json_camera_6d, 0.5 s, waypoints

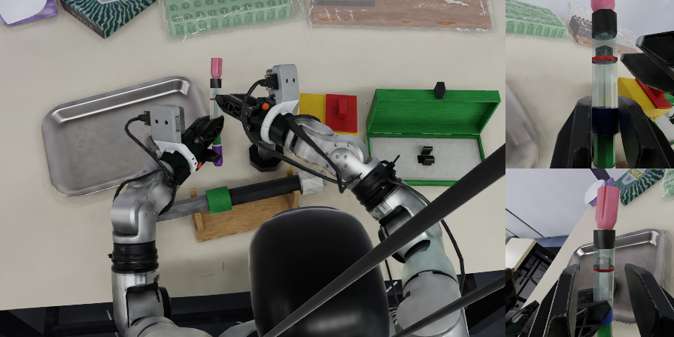R -39 -112 884, -76 -46 46, 58 -15 80, 33. L -63 -79 906, 52 -65 55, 79 13 -59, 18. Camera 908, 0 -48 -87
{"right": {"position": [-0.039, -0.112, 0.884], "rotation": [0.301, -0.878, -0.373, 0.576, -0.145, 0.805], "gripper": 0.033}, "left": {"position": [-0.063, -0.079, 0.906], "rotation": [-0.314, -0.748, -0.584, 0.794, 0.131, -0.594], "gripper": 0.018}}

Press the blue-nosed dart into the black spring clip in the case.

{"right": {"position": [-0.039, -0.115, 0.882], "rotation": [0.302, -0.873, -0.382, 0.576, -0.152, 0.803], "gripper": 0.034}, "left": {"position": [-0.069, -0.079, 0.906], "rotation": [-0.316, -0.742, -0.592, 0.802, 0.124, -0.584], "gripper": 0.000}}
